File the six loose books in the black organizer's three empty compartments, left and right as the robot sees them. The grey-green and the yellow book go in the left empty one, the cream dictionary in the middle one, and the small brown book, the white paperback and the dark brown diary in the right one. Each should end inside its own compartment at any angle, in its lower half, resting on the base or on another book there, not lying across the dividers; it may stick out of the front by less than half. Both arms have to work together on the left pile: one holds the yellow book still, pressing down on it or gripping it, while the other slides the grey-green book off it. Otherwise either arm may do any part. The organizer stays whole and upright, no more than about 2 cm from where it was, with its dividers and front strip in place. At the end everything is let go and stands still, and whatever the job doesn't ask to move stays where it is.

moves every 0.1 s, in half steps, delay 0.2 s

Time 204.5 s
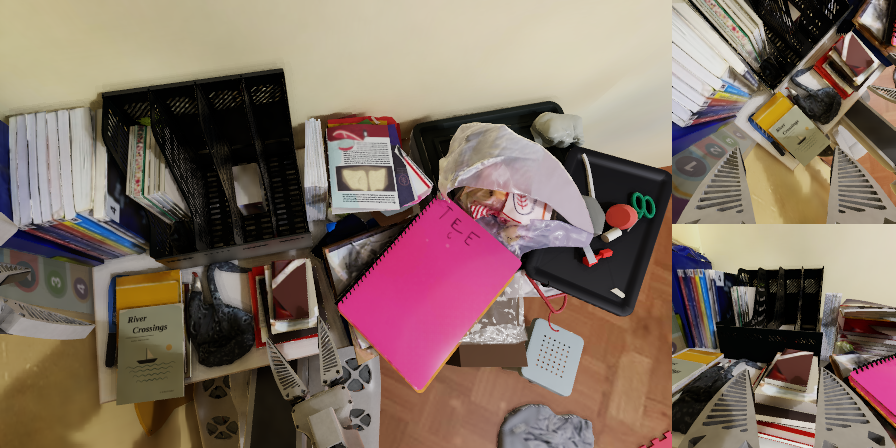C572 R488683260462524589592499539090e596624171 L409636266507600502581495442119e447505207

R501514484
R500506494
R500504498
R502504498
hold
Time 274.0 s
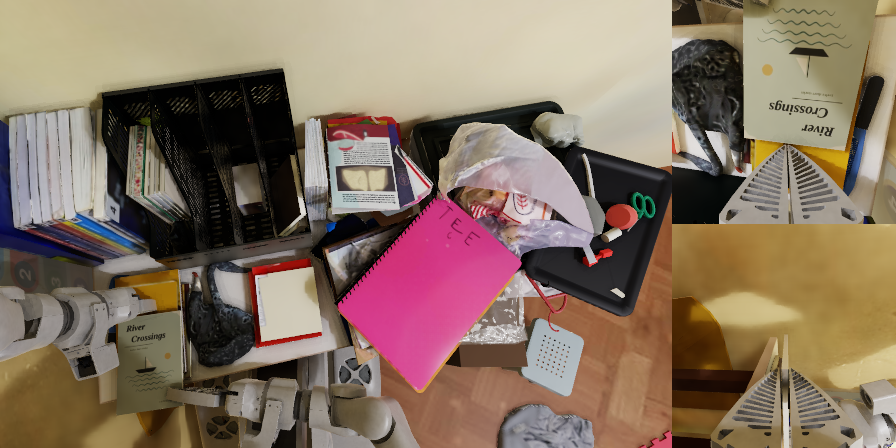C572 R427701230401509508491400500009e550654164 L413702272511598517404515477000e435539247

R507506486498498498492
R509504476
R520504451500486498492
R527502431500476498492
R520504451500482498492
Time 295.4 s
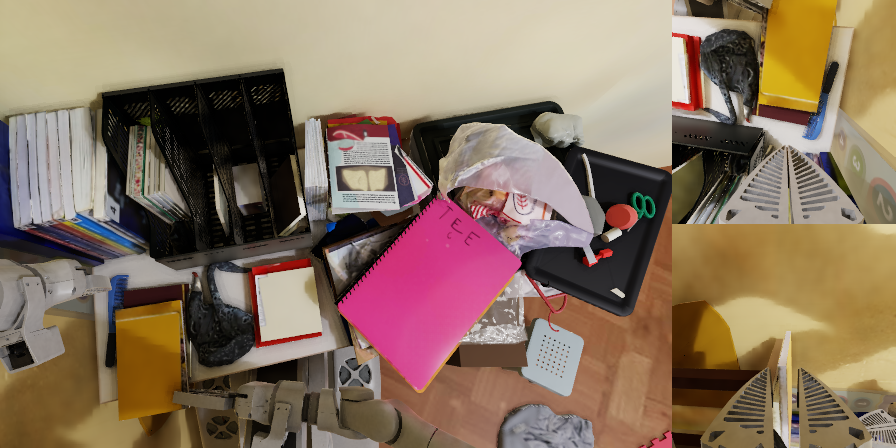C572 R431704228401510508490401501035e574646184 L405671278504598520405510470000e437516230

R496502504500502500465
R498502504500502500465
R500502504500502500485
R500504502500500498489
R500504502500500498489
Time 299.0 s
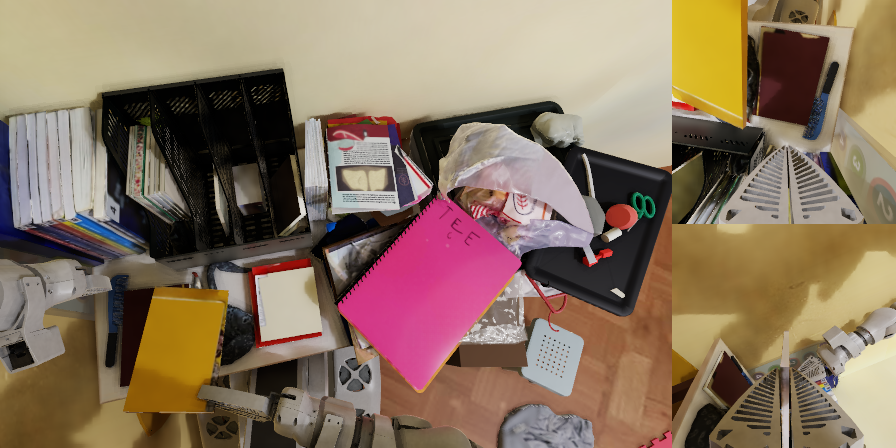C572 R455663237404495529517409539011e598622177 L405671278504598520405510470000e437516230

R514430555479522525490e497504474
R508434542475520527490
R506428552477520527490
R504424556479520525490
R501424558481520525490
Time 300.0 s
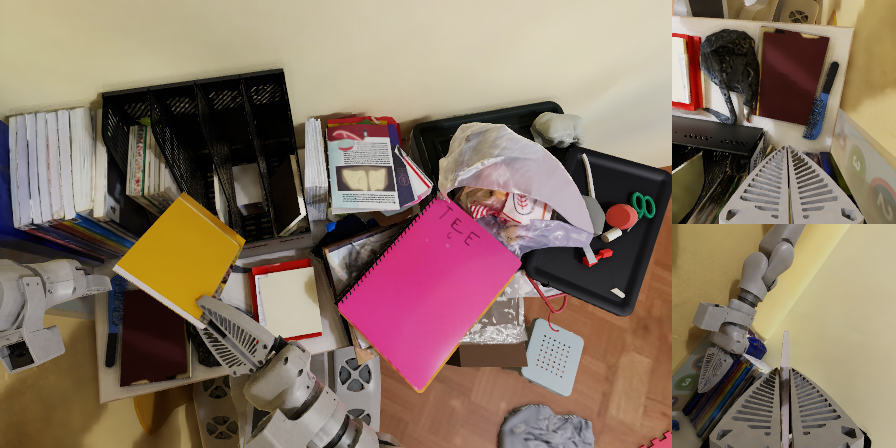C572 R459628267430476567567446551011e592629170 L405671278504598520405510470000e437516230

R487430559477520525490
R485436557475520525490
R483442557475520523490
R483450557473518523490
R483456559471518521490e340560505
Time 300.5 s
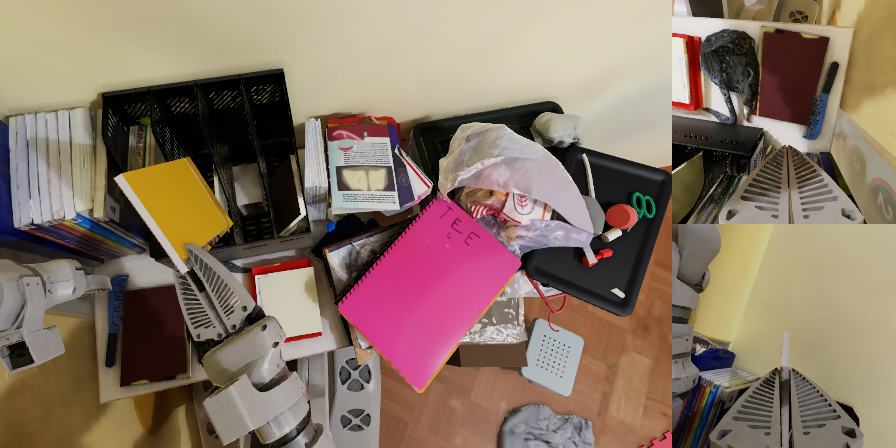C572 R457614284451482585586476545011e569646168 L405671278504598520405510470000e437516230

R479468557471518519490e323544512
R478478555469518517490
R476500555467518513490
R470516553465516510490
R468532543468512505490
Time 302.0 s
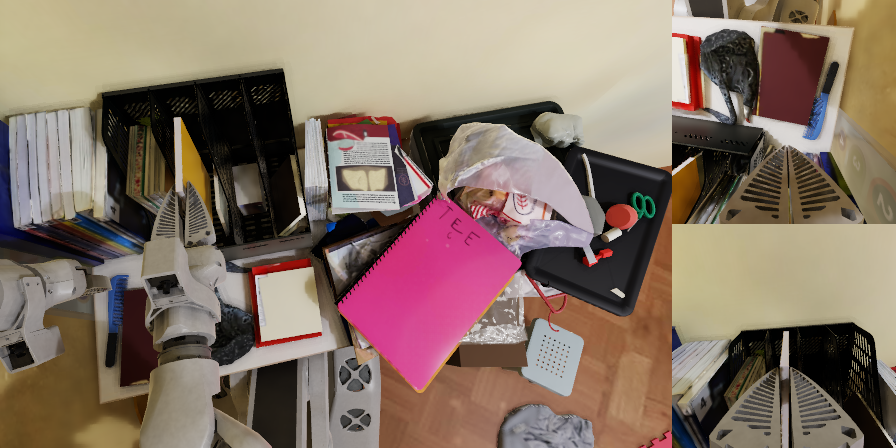C572 R447638311477529593597509521011e507650172 L405671278504598520405510470000e437516230

R502558500504500506490
R500548498504500506490
R502540498502500506490
R502536496502500506490
R500528498
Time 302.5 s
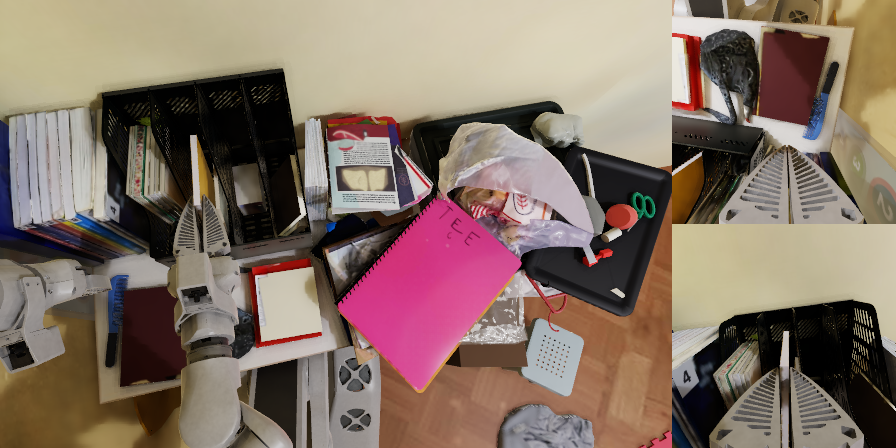C572 R448652311476525594597513521011e517653166 L405671278504598520405510470000e437516230

R498516498
R498510500
R498510500
R498512500
R498508498
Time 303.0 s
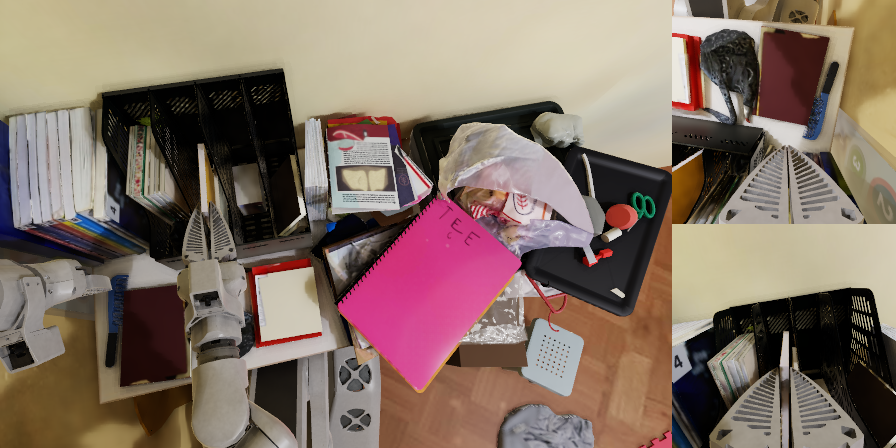C572 R449658311476525594597515521011e520653164 L405671278504598520405510470000e437516230

R498508500502498502490
R496504500
R498504500
R496504500
R496506500
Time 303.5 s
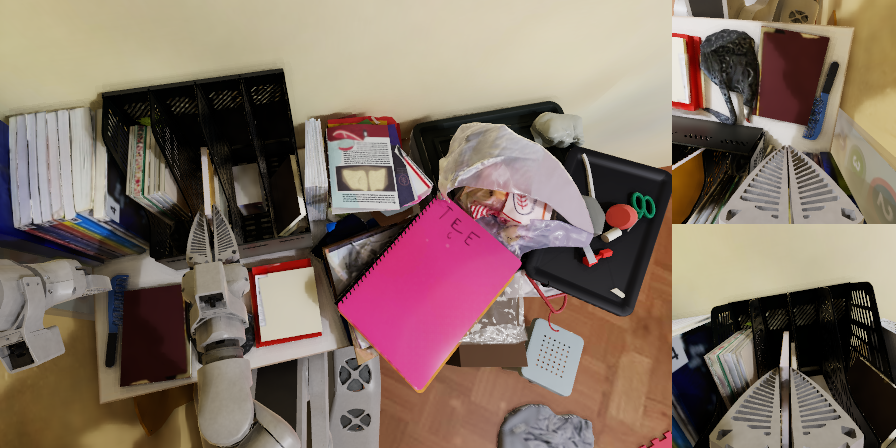C572 R450660311476524594597515521011e521653163 L405671278504598520405510470000e437516230

R496502500502500502515
R498498500502500502515
R496498500500500500513
hold
hold
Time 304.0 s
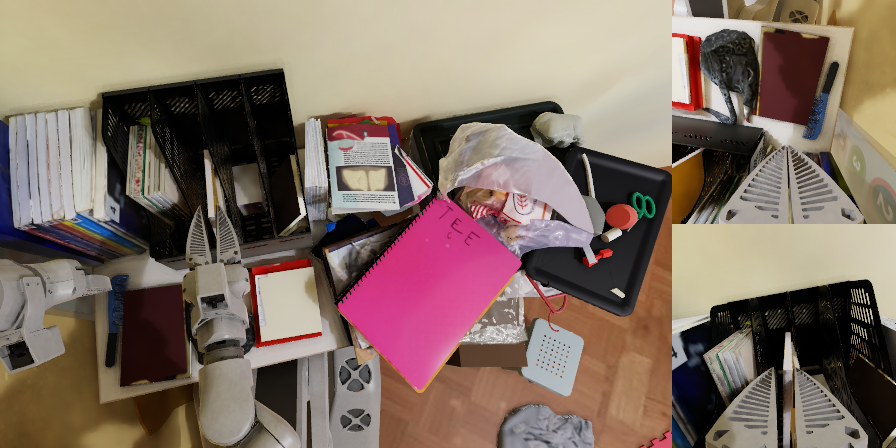C572 R450661311476524594596516521023e521653163 L405671278504598520405510470000e437516230

hold
hold
hold
hold
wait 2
R503488488
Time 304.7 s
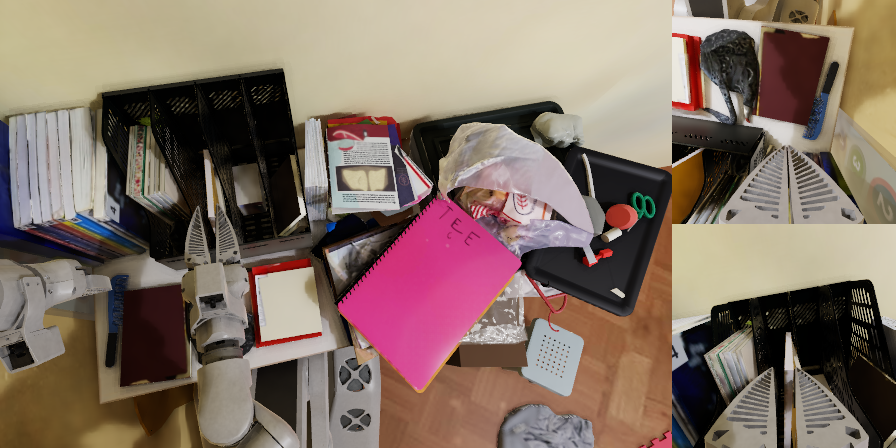C572 R449661311476524594596516521024e521653162 L405671278504598520405510470000e437516230

R505474476
R510450454
R513434441
R515420437
R517416437
R512450462e505496484 Le500500500
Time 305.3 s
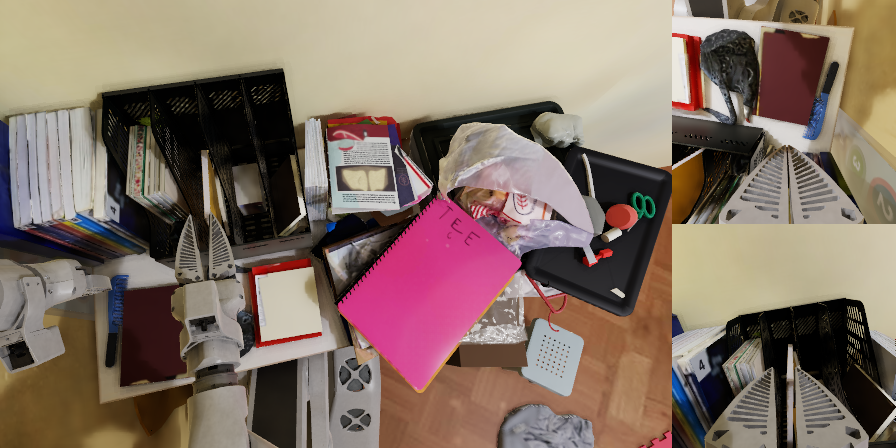C572 R450649302475523594596516521024e522652158 L405671278504598520405510470000e437516230

R509466478
R503462476
R503470484
R504488498
R504498500
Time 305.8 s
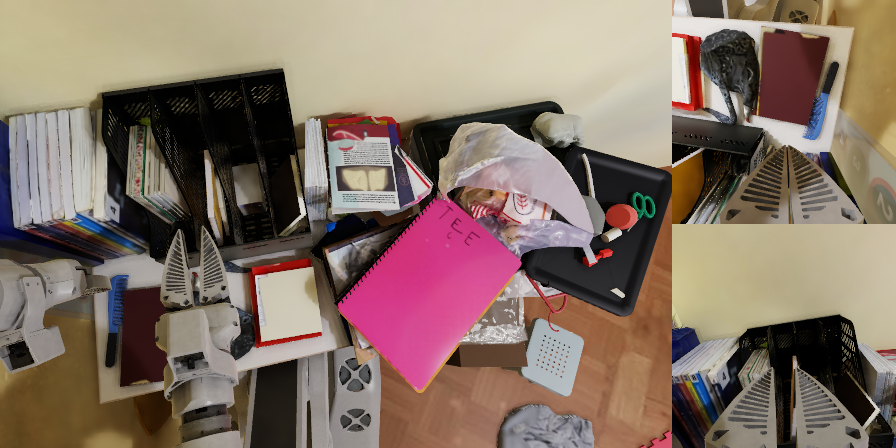C572 R452636293475524594596516521024e522651154 L405671278504598520405510470000e437516230

R502498500
hold
hold
hold
hold
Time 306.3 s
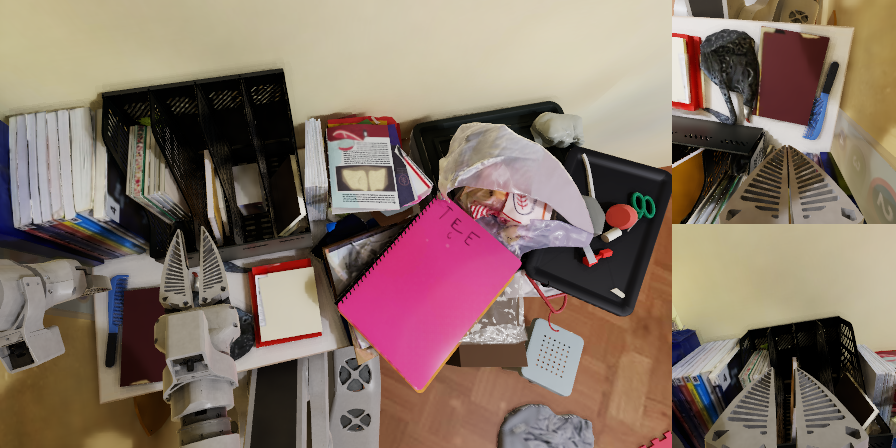C572 R452636292476524594596516521024e521650154 L405671278504598520405510470000e437516230

hold
hold
hold
hold
hold
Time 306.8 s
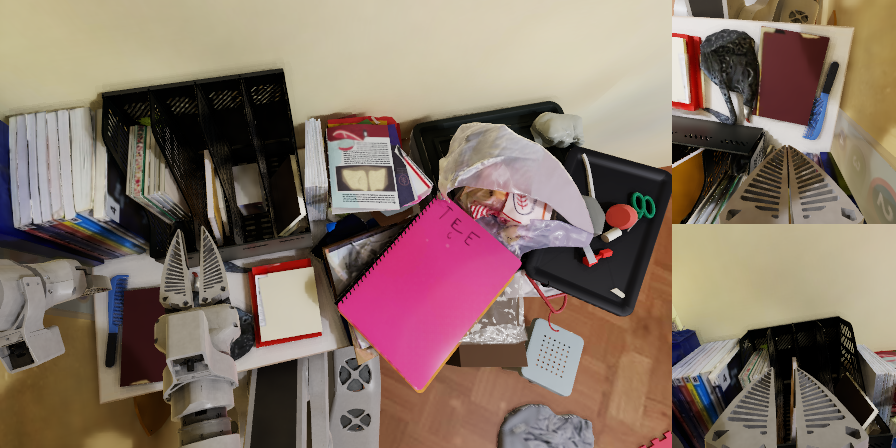C572 R453636292476524594596516521024e521650154 L405671278504598520405510470000e437516230

hold
hold
hold
hold
hold
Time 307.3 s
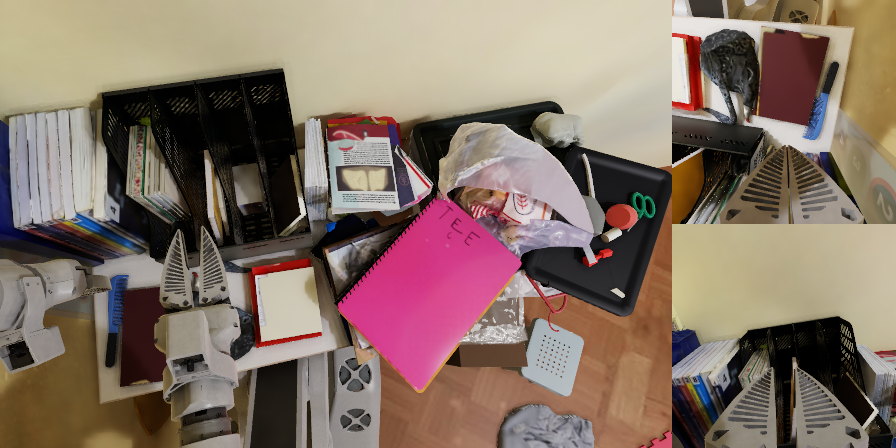C572 R453636293476524594596516521024e521650154 L405671278504598520405510470000e437516230

done
